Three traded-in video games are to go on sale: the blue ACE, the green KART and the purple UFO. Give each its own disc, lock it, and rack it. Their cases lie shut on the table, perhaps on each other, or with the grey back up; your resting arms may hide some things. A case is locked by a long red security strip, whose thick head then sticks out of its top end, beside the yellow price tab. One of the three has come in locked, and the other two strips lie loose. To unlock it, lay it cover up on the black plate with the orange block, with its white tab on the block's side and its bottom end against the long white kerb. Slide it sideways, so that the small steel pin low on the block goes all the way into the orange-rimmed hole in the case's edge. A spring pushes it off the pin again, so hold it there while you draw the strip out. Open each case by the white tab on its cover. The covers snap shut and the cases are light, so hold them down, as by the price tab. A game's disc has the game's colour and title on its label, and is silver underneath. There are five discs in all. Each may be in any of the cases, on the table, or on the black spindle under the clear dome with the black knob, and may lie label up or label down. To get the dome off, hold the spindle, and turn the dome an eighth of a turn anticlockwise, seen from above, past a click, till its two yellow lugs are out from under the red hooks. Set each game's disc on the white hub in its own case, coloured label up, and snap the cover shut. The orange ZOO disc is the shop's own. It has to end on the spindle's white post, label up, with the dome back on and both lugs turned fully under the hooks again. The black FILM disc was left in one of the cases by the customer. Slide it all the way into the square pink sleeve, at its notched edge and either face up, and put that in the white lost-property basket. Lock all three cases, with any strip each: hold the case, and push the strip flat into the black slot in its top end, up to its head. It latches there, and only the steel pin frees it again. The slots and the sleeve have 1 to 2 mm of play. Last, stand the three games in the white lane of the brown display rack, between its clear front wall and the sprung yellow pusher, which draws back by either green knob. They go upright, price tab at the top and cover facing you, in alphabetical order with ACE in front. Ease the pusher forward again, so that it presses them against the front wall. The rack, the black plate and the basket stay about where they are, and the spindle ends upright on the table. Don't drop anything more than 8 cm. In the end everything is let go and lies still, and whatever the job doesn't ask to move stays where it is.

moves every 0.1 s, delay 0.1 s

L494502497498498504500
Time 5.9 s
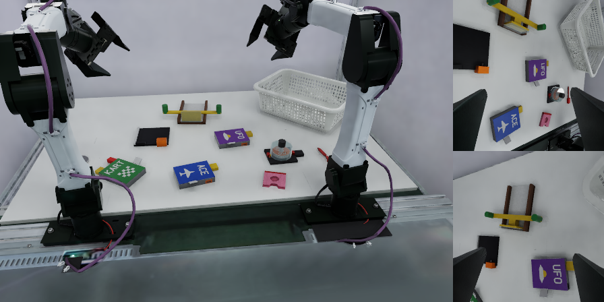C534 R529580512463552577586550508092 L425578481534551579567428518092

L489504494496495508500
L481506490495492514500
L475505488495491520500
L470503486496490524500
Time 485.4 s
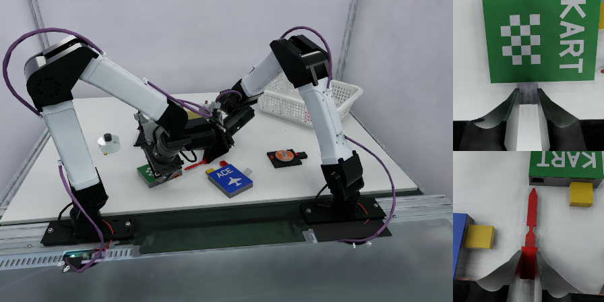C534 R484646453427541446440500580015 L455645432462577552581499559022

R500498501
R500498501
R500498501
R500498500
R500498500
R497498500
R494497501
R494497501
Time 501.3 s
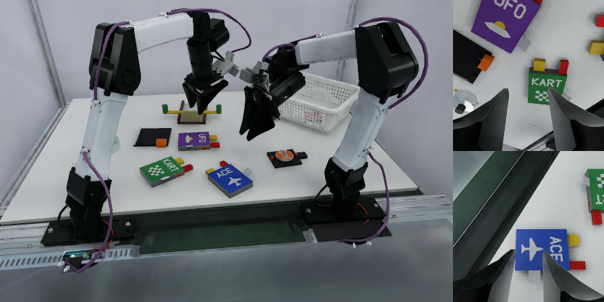C534 R511609430423541451446499584031 L482614473510597521561511421045

L526518536503533490500
L527523536503532490500
L527525536503531490500
L525522532503526490500
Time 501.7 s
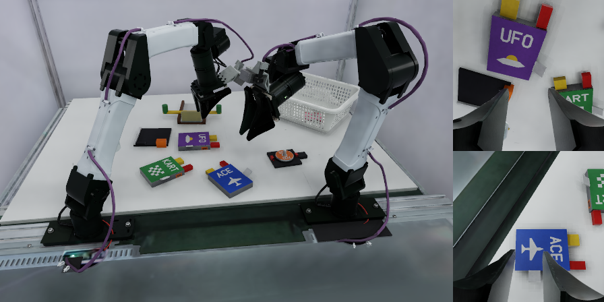C534 R511609430423541451446499584031 L486622482518597515537507407045

L522525526502521491500
L521524522501517491500
L520523520501513492500
L519521518501511492500
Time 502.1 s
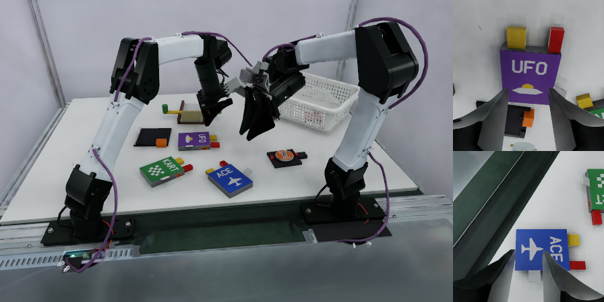C534 R511609430423541451446499584031 L489632487521597509519505402045

L516513515501508492500
L514508512501506492500
L514505511501504493500
L513506510500503493500
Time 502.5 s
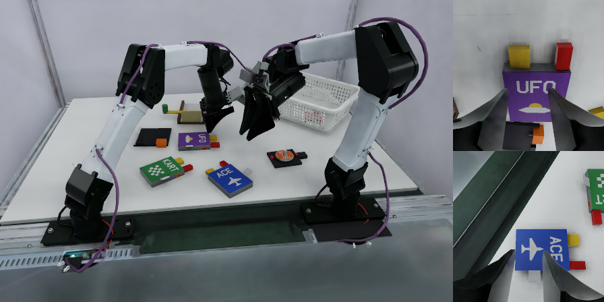C534 R511609430423541451446499584031 L491639489522597506513503401045

L513507509500503494500
L512507507499503494500
L512505506499503494500
L511504507499502494500
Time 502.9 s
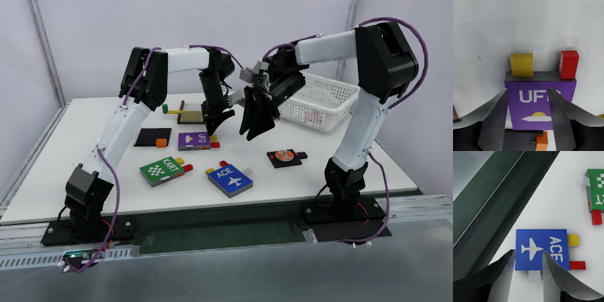C534 R511609430423541451446499584031 L492643490522598505511502401045

L510503506499502494500
L509502504499502494500
L509499502499502494500
L509497502499502494500
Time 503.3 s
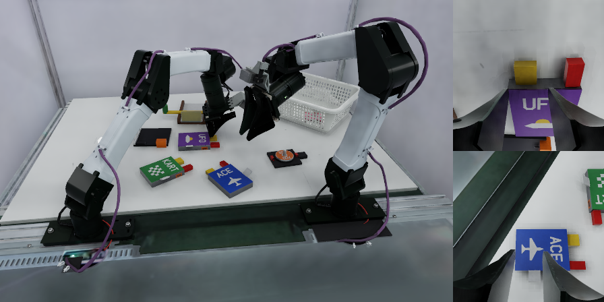C534 R511609430423541451446499584031 L493645491522598505511502401045

L508497502499502494500
L508497503499501494500
L508497503499501494500
L507497502499501495500
L504499501499501496500
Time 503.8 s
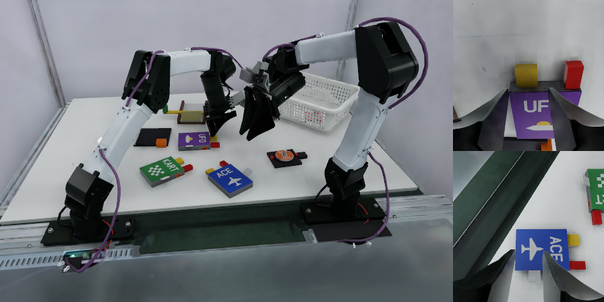C534 R511609430423541451446499584031 L494644492524597504510502401045

L502500500
hold
hold
hold
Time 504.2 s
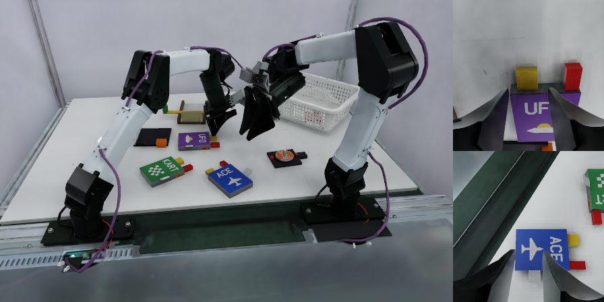C534 R511609430423541451446499584031 L495644492527596503509500400045

hold
L500506502
L501510503
L501513504501499500500
L501513503
L500513501
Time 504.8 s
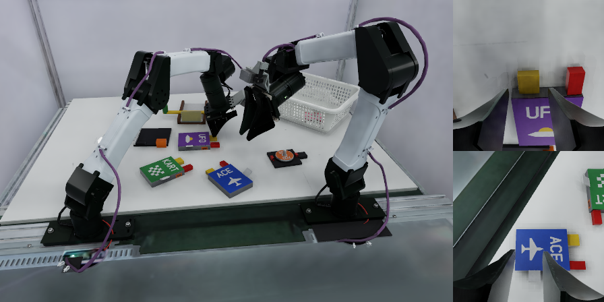C534 R511609430423541451446499584031 L495645492528596503509501400045

L499512501
L499512500
L499511500
L500506501
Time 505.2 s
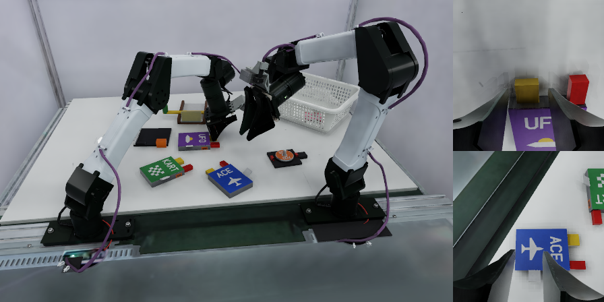C534 R511609430423541451446499584031 L495649492527596502509500400045

L500502502
L500500502
L500500502
L500500502
L500500502
L500500502
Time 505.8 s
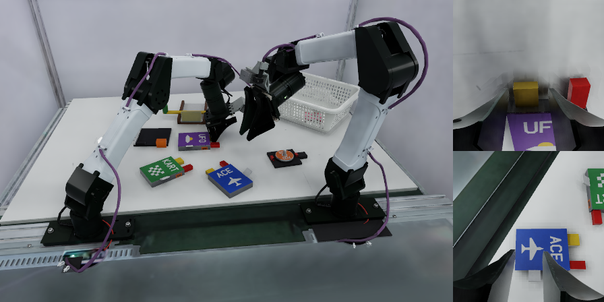C534 R511609430423541451446499584031 L495650492527596502509500400045

hold
hold
L500500502
hold
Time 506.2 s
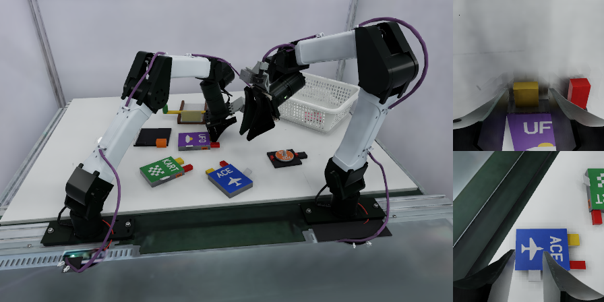C534 R511609430423541451446499584031 L495650492527596503509500400045

hold
hold
L500500502500500500460
L500500502500500501460
L499500501500500501468
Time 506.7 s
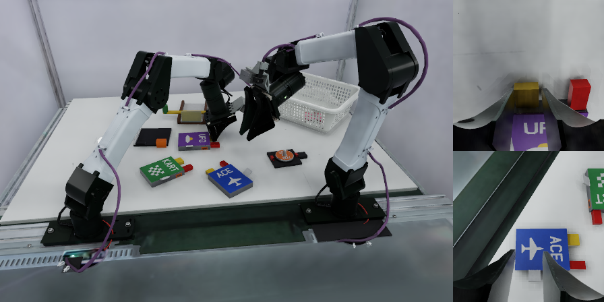C534 R511609430423541451446499584031 L495650492528596503510501401028

L499500500500500501477
L499500500500500501477
L499500500500500501477
R505491499500499501500 L497494498499500502490
R511482499 L495489495497500503490
R516466512504502500507 L493473493498499503490
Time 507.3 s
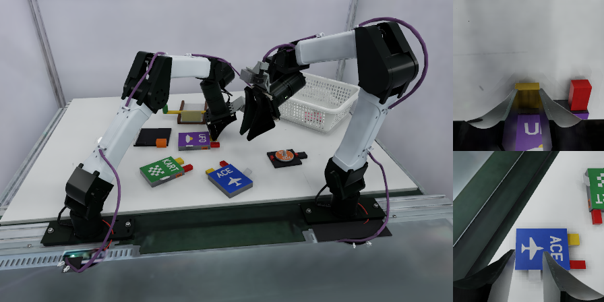C534 R512609430423541451446499584031 L495650493528596504510501401024

R518452525508504499507 L491459490498499503490
R514455536511508497508 L491451493502497501490
R511467537511510495500 L491445498506494498490
R507482530509509494500 L492447499508493497490
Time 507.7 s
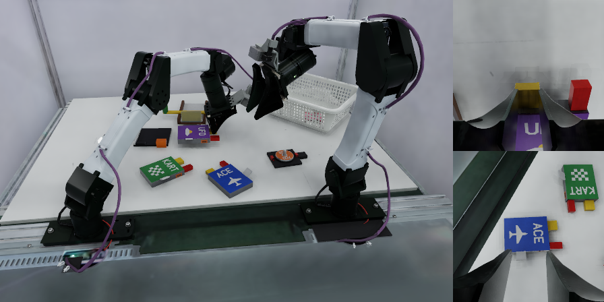C534 R516597440420545461453491588039 L495644494527596506511503401024

R503488532509512494500 L490438500512491495490
R500488538511515494500 L489431502515490492490
R498489538511515496500 L490437503515490492490
R495487541514517497507 L489440505517488490490
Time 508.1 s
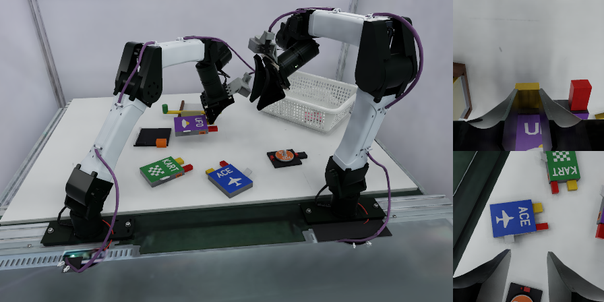C534 R518595447420553472461489591040 L492632493528595515518510402024

R494486542515519499507 L487446505519487490490
R492486544516521500505 L484453501519486490490
R490489543516522501500 L484451503521485489490
R489495542513523502500 L487451507522485487490
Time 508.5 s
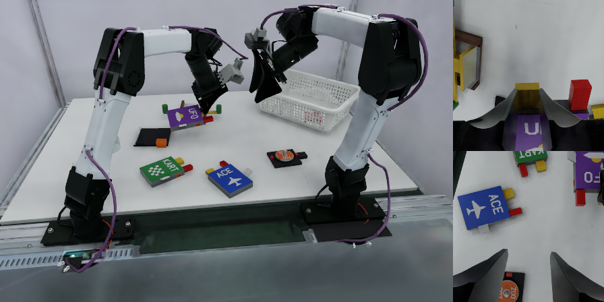C534 R518594458419558492477481595046 L487623493531590530529521407024

R488498542512523503500 L487452509523485486490
R488497543512523505500 L487457510522485486490
R487495543512524507500 L487460509522485486490
R487493543513524509500 L488460510522485485490
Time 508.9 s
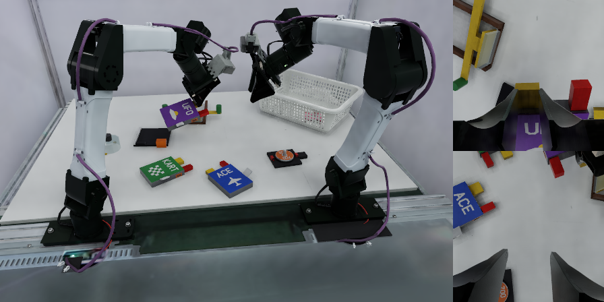C534 R516599467421560512496476597046 L482616493533582547543532415024

R486491543514524511500 L488460509523485484490
R485489543514523513500 L487459510523486484490
R485487543514523514500 L487459510523486484490
R485485542514522515500 L487459511523486483490
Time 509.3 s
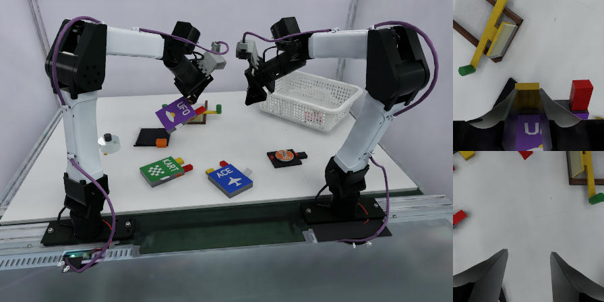C534 R515604476423556531517472594046 L477612492533571562556538426024

R484485542514522516500 L487461510523486483490
R484487542513521517500 L487462509523487483490
R483490542512521518500 L486461509524487483490
R484492541511521518500 L486460510524487482490
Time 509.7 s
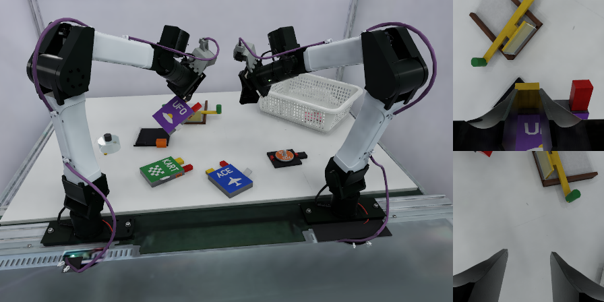C534 R512607485426548548537469588046 L473610493532558575568541439024

R484490540511521519500 L486459510525487481490
R484488540512520521500 L486458510525487481490
R484487540512520522500 L486458509525488481490
R484487539512519523500 L485457509525488480490
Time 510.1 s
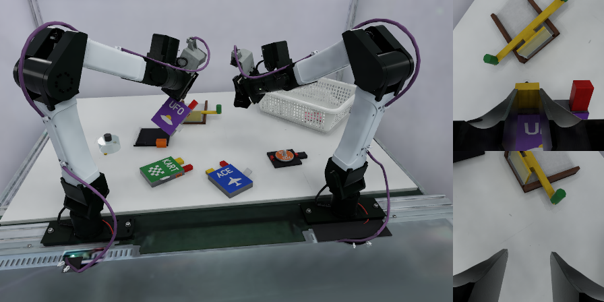C534 R509614493432539562555472579046 L468608494529544585578540453024

R484487538512519524500 L484456508526488479490
R483487539512519525500 L483456508527488479490
R483489539511519525500 L483456507527489479490
R482491541511518525500 L482456507527489478490
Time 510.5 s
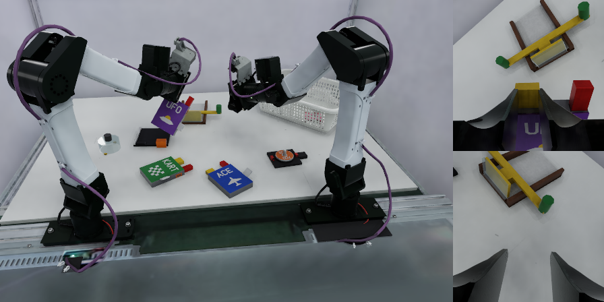C534 R506621503438530573570479568046 L463606496524528593587536467024

R481490542511518526500 L482456507527490478490
R480488543510516523500 L482458506527490478490
R477483543510514521500 L483461506526491479490
R477480540509511518500 L484467506525492480490
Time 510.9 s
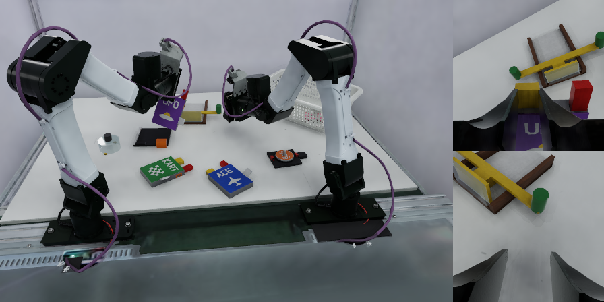C534 R503634511447526581582490557046 L458602497517509598594527481024

R478483536508508515500 L483470506524493481490
R483480526508506512500 L487471503520495484490
R484478523507505510500 L486472504520495484490
R485473524508504509500 L485475506521495484490
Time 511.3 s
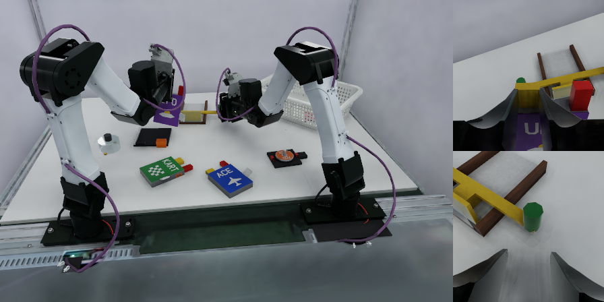C534 R499639519451524584586496551046 L454601500511495599598517490024

R485470522509503508500 L487478504518496486490
R488474516508503507500 L488483505515496488490
R492478510506503505500 L491478504514498490490
R493479509506503505500 L492475506514498490490
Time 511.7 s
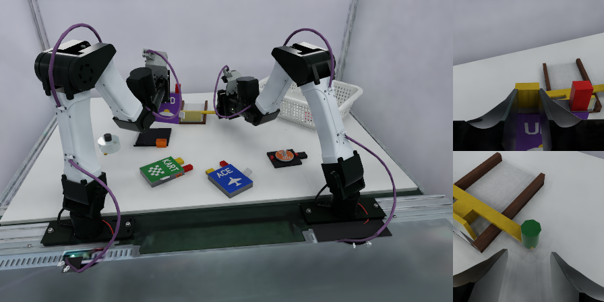C534 R497637523452521585587497550046 L451602503505486599599509496024

R493479508506502505500 L492478507512498491490
R492478508506502505500 L494476507512499492490
R493480507506502505500 L497473506512500493490
R494484505505501504500 L498472506512500493490
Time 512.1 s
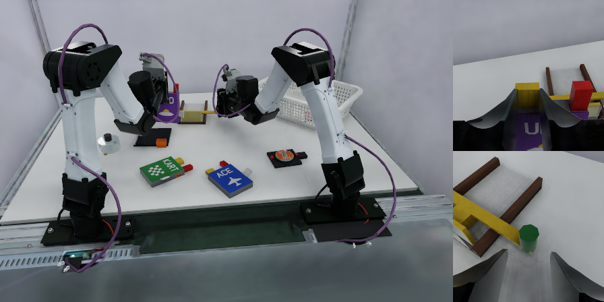C534 R497635524453519586587497549046 L448604506502483599600506499024

R497489503504500503500 L498473506511500494490
R499494502 L498474506511500494490
R500498501 L498475504510500495490
L499475502510500495490
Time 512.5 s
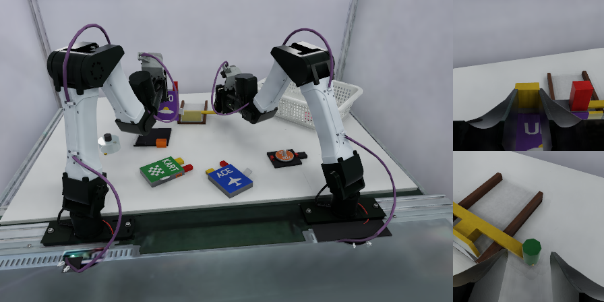C534 R495632525453514587588498548046 L447603508501481598600504500024

L501475500509501495490
L501475500509501496490
L501475499509501496490
L501476499509501496490
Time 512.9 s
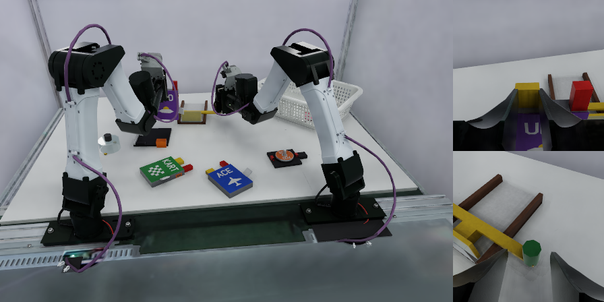C534 R495632525452513587588498548046 L447603508500480598600503500024

L501478499508501496490
L501483499506501497490
L501489499503501499490
L500494499
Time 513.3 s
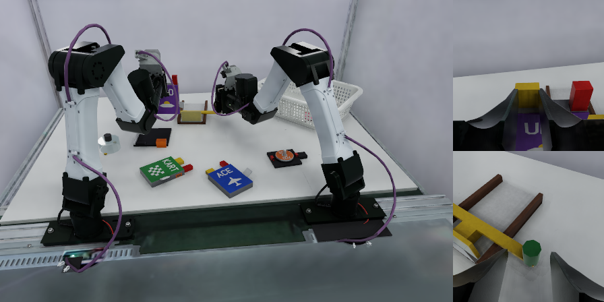C534 R495632525452513587588498548046 L447598508500474597600500500024

L500497499
L500497499
L501497499
L501497499
hold
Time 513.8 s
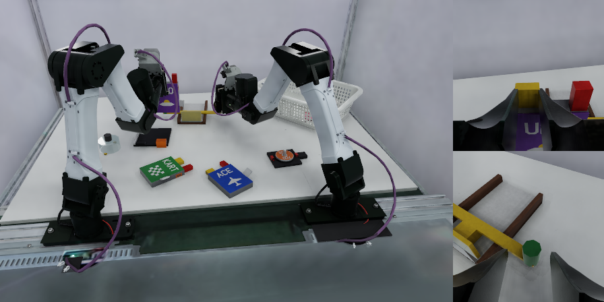C534 R495632525452513587588498548046 L447597508500473596600499500024

hold
L501504500
L500506501
L500505500
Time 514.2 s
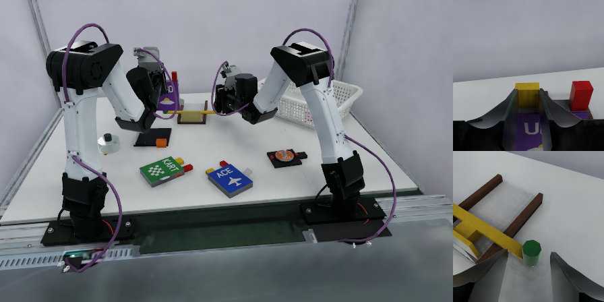C534 R495632525452513587588498548046 L447596508500472596600499499024

L500505500
L500504500
L500503500
L500503500
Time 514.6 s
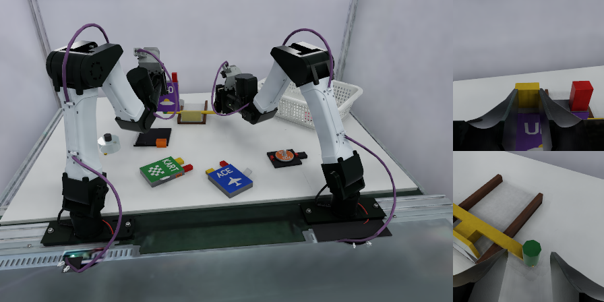C534 R495632525452513587588498548046 L447597508501473596600499499024

L500502500
R499505504 L500502500
R498509507 L500502500
R497511509
R496506508
R497500508501501501500
R497497508
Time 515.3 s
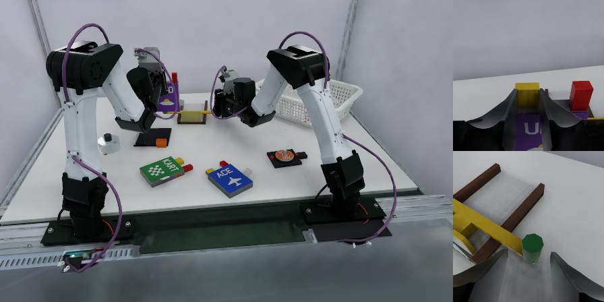C534 R494637526453516587588498548046 L447597508501473596600500499024

R497498509
R498502509
R498503509
R499499508
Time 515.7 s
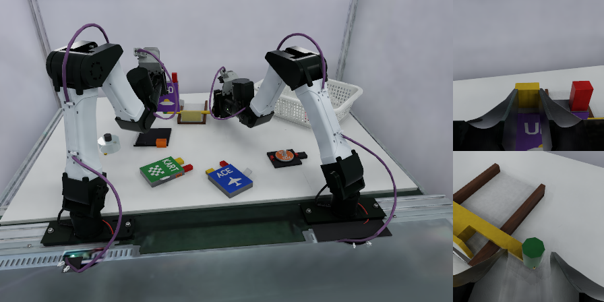C534 R493638527453516587588498548046 L447597508501473596600500499024

R500495507
R500492506502501502500
R500491506502501502500
R501492506502501502500
R501493506
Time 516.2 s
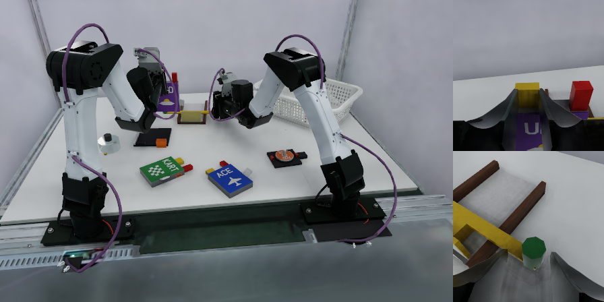C534 R493639528453517587588498548046 L447597508501473596600500499024

R501494505
R501495504
R501497502
hold
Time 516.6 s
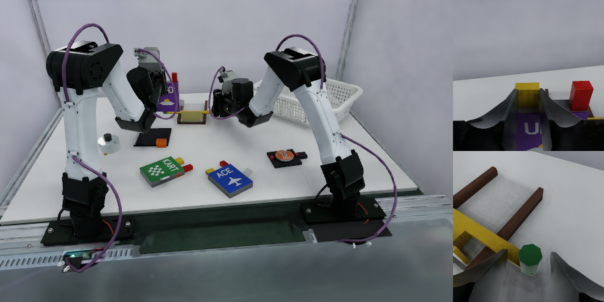C534 R493638529453515587588498548046 L447597508501473596600500499024

hold
hold
hold
hold
R500501500500500500460
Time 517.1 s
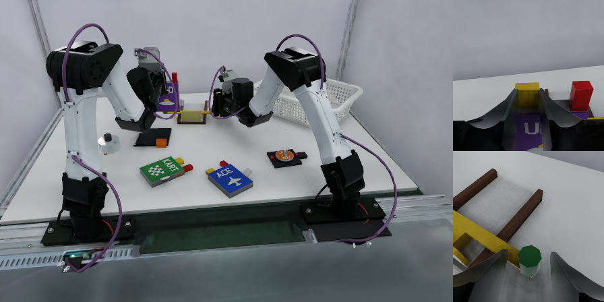C534 R493638529453514587588498548046 L447597508501473596600500499024

R500501500500500500460
R500501500500500500466
R500501500500500500479
R500501500500500500479
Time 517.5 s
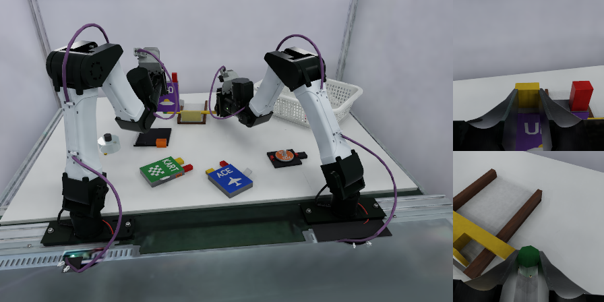C534 R493637529453514587588498547021 L447597508501473596600500499024

R500501500500500500479
R500502506500499499490 L502497499499499500490
R501504512 L505493497498499501490
R500504522 L512483490500497500490
R500504527 L520469483503496500490
R500504530498499498490 L532462479507497499490
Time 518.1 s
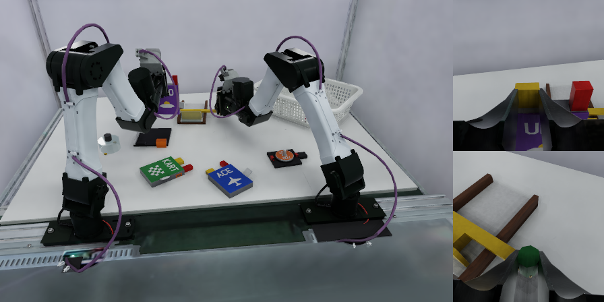C534 R493637534453513587588499548021 L449598508499476597600501501024

R500504529497499498490 L537462479509498498490
R500504520497499497490 L524472487507497498490
R500504519497499497490 L520480499507498497490
R500504521497499497490 L519484509506500497490
